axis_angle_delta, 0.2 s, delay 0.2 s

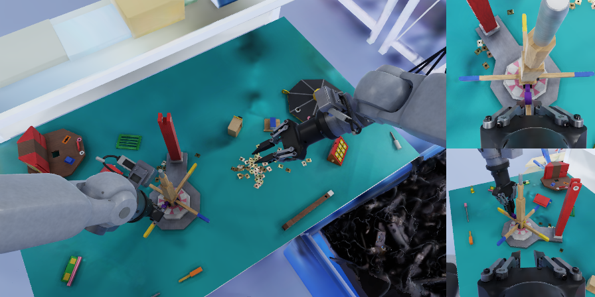R 466 -103 243, 0 72 -69, 100 3 3, 23. L 414 151 82, 18 -16 -97, -63 -78 1, 11. Camera 167 11 906, 45 -5 -89, -12 -99 0

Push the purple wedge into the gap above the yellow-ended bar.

right position: 0.0 0.0 0.0; rotation: -0.60 -0.70 0.38 0.1; gripper: 2.3
left position: 0.8 -0.6 -0.1; rotation: 0.24 -0.48 0.84 0.1; gripper: 0.0
